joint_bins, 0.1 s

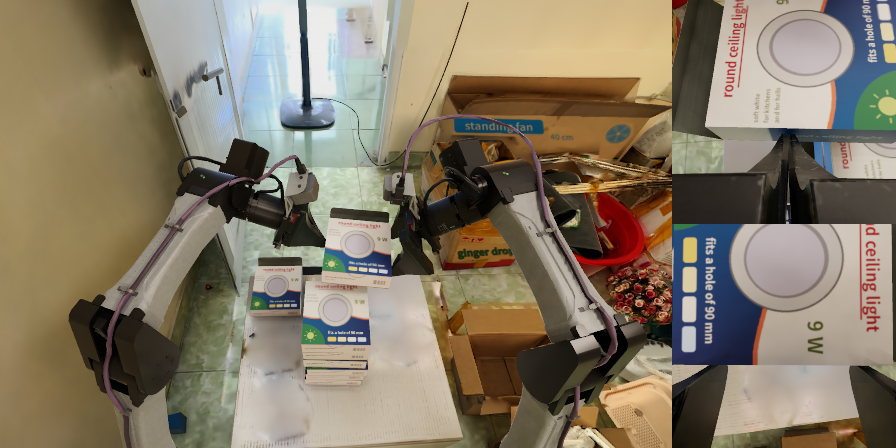R joints 15 107 122 -83 -49 -58, 341 -107 301, 4 80 -60, 99 -10 -6, 86. L joints -20 113 120 -63 64 53, 364 30 303, -7 -93 -37, -100 8 1, 0. Camera -60 16 835, 66 -2 -75, -1 -100 2

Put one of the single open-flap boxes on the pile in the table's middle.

131 122 121 133 129 132 255 128 123 123 124 127 131 0
